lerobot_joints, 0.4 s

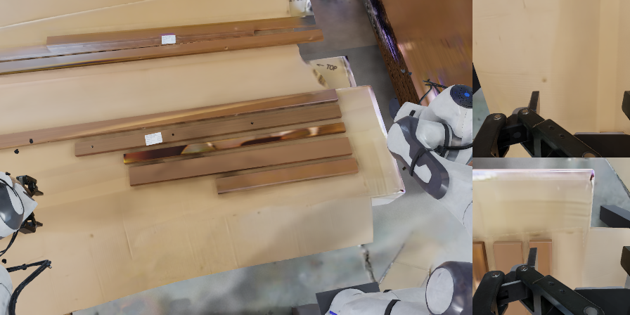R joints -1 -11 -25 -140 -6 130 -112, 411 -537 213, 0 0 -100, -100 2 0, 85. L joints 9 -9 15 -139 3 131 112, 431 522 217, 1 0 -100, 100 -2 1, 84. Camera 97 19 1260, 35 -6 -93, -18 -98 0
{"right_j1.pos": -1.1, "right_j2.pos": -10.8, "right_j3.pos": -25.2, "right_j4.pos": -140.0, "right_j5.pos": -6.1, "right_j6.pos": 129.9, "right_j7.pos": -112.0, "right_grip.pos": 97, "left_j1.pos": 8.9, "left_j2.pos": -9.1, "left_j3.pos": 15.3, "left_j4.pos": -138.9, "left_j5.pos": 2.9, "left_j6.pos": 130.7, "left_j7.pos": 112.2, "left_grip.pos": 95}

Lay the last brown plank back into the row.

{"right_j1.pos": -1.1, "right_j2.pos": -10.8, "right_j3.pos": -25.2, "right_j4.pos": -140.0, "right_j5.pos": -6.1, "right_j6.pos": 129.9, "right_j7.pos": -112.0, "right_grip.pos": 97, "left_j1.pos": 9.0, "left_j2.pos": -8.9, "left_j3.pos": 15.0, "left_j4.pos": -138.9, "left_j5.pos": 2.4, "left_j6.pos": 130.8, "left_j7.pos": 112.3, "left_grip.pos": 96}
